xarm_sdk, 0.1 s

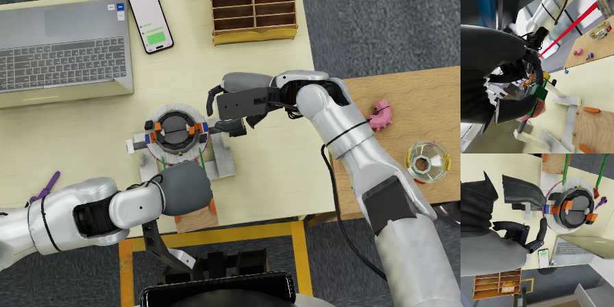R 419 -46 231, -45 70 -55, 89 36 -27, 27, tips 68 94 117, 66 121 143, 46 91 76, 21 106 83, 1 113 79. L 274 19 231, 34 2 -94, -21 98 -6, 16, tips 58 -113 91, 56 -134 123, 32 -104 59, 13 -114 66, -8 -116 61. Camera 140 -43 1233, 20 -2 -98, -12 -99 0
right.set_servo_cartesian([419.0, -46.4, 231.0, -153.8, -51.9, 90.6])
right.set_gripper_position(233)
right.move_thumb(67.6, 94.1, 117.3)
right.move_index(65.7, 120.8, 142.6)
right.move_middle(45.7, 90.5, 75.6)
right.move_ring(20.7, 105.8, 83.1)
right.move_little(1.0, 113.3, 78.7)
left.set_servo_cartesian([274.0, 19.2, 230.7, -176.5, 19.8, -166.5])
left.set_gripper_position(133)
left.move_thumb(58.2, -113.4, 91.5)
left.move_index(56.1, -134.1, 123.2)
left.move_middle(31.9, -103.7, 59.1)
left.move_ring(12.9, -113.7, 66.2)
left.move_little(-8.2, -115.6, 61.1)

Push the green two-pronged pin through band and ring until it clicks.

right.set_servo_cartesian([420.5, -48.8, 230.0, -152.4, -52.1, 90.1])
right.set_gripper_position(263)
right.move_thumb(67.4, 94.6, 116.6)
right.move_index(65.5, 120.2, 142.4)
right.move_middle(45.8, 90.6, 75.5)
left.set_servo_cartesian([287.8, 21.2, 222.1, -177.2, 20.9, -167.7])
left.set_gripper_position(0)
left.move_thumb(58.2, -113.3, 91.6)
left.move_index(56.1, -134.0, 123.1)
